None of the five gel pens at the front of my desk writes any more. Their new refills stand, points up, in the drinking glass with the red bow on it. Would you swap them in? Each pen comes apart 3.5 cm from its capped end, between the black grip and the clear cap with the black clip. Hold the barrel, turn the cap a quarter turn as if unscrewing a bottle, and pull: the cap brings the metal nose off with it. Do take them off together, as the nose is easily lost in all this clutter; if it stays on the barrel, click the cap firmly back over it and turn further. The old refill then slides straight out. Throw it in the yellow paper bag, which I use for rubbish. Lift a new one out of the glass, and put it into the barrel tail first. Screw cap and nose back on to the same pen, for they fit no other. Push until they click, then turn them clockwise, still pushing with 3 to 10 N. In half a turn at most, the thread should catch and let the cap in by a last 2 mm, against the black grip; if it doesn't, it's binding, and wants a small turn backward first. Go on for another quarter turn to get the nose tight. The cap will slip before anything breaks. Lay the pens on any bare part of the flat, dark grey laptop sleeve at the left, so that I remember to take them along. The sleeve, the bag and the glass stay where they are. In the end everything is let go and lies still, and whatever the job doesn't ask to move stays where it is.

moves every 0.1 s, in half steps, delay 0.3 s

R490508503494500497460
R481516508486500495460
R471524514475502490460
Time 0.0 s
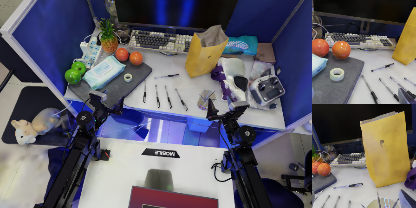C562 R568669351472493596593523529089 L457679359543503590589482458089

R465526519471502486467
R461532519466502483479
R461532519466502483492
R461534519467504485500
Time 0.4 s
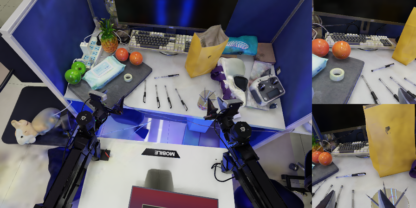C562 R561675352469510595593522528032 L457679359543503590589482458089

R459534519467504485500
R459534519465502485500
R459532519465502487500
R457534520465502487500
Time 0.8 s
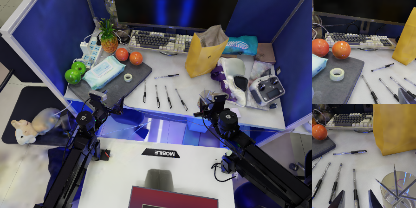C562 R553682355471532590595517525024 L457679359543503590589482458089

R457536520465502485500
R457536518465502485500
R459536515463502485500
R459536515463502485500
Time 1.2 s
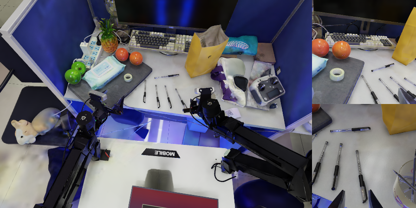C562 R544689359475556579597513522024 L457679359543503590589482458089

R457538514463500485500
R457540512463500485500
R461536509465500487500
R476522506475500490500
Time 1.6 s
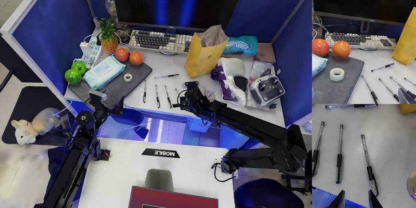C562 R534697363483577561598507519024 L457679359543503590589482458089

R482518503479500492500
R482516503481500492500
R482516503481500492500
R486512501485500493500
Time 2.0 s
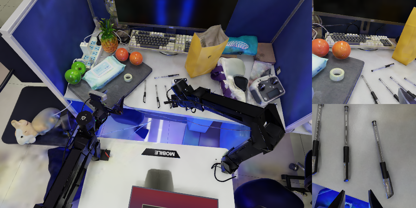C562 R528703365488587547598504519024 L457679359543503590589482458089

R490508501488500495500
R492508501490500495500
R492506501490500495500
R492508501490500495500
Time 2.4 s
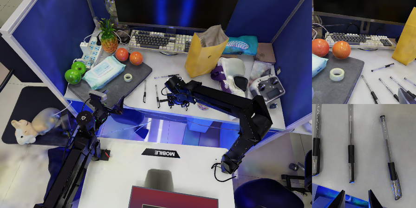C562 R524706366492592537598501519024 L457679359543503590589482458089

R492506501490500497500
R496504498494500497500
hold
R504496498
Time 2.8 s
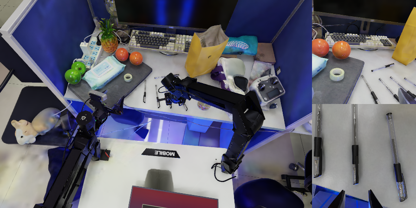C562 R522708366494595532598500519024 L457679359543503590589482458089

R504496500
R504496500
R502496500
hold
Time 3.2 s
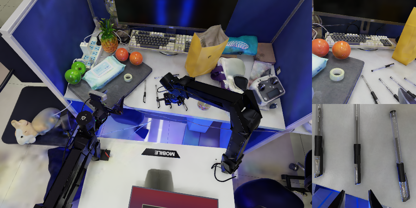C562 R522708366494595530598500519024 L457679359543503590589482458089

hold
hold
hold
hold
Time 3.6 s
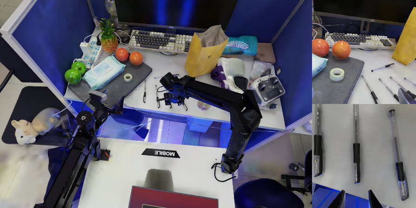C562 R522708366495595530598499519024 L457679359543503590589482458089

R500504500
R498510500
R498516500
R498520500
R498524500
R498524500
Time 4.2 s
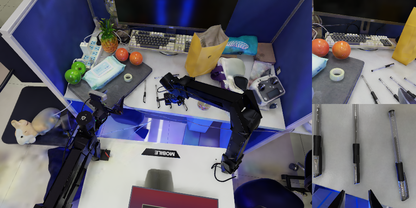C562 R522708366495595531598499519024 L457679359543503590589482458089

R498520500
R498518500
R498520500
R498522502
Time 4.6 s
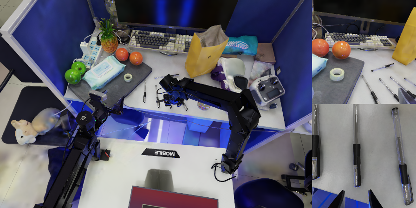C562 R522712366495595531598499519024 L457679359543503590589482458089

R498524502
R498522502
R498520502
R500520502
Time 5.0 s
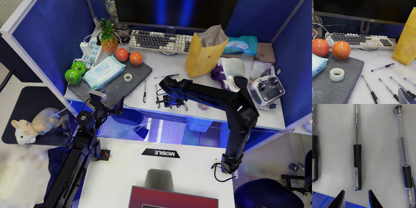C562 R521714366495595531598499519024 L457679359543503590589482458089

R500522502
R500522504
R500518504
R500518504
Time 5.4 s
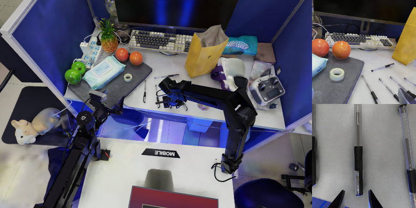C562 R521717367495595531598499519024 L457679359543503590589482458089

R500520504
R500524506
R502520504
R502518504
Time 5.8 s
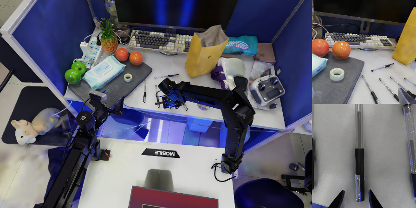C562 R520719367494595531598500519024 L457679359543503590589482458089

R500520504
R500522506
R502518504
R502518504
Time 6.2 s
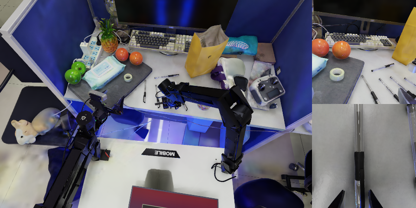C562 R520722368495595531598500519024 L457679359543503590589482458089

R500520504
R500500500
R500500500500500500500
hold
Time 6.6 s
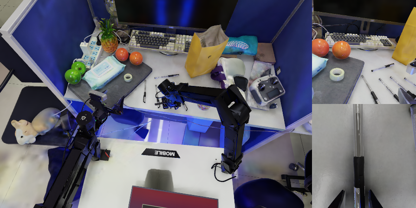C562 R520723369494595532598500519024 L457679359543503590589482458089

hold
hold
R502502502500500500476
R500502500500500500476
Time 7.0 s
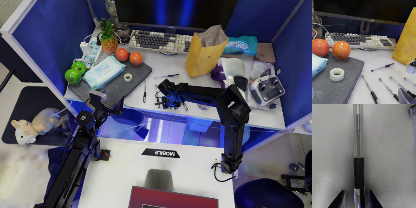C562 R520723369495595531598499519024 L457679359543503590589482458089

R500502500500500500488
R500502500500500500490
R500502500500500500490
R500502498500500500491
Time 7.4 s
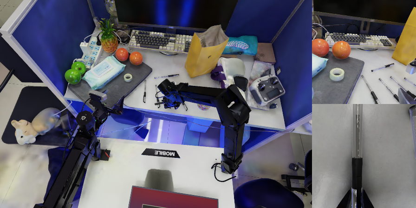C562 R520723369495595532598499519010 L457679359543503590589482458089

R501480494500494500491 L508500501502508500460
R505456488502490498491 L516500505502514502460
R505440490508476495491 L531496505506526501460
R503438494511464493491 L539490507510534503466
R504448500511458489491 L543488506512540503479
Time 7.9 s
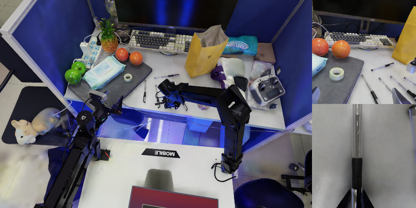C562 R521720369494595532598499521010 L458680359546504589588481456058

R504454502511456489491 L547484506516542503491
R504460504513454489491 L547482506516542503500
R500462506513454491491 L545480504518542504500
R501464508513454491491 L543478506518542504500
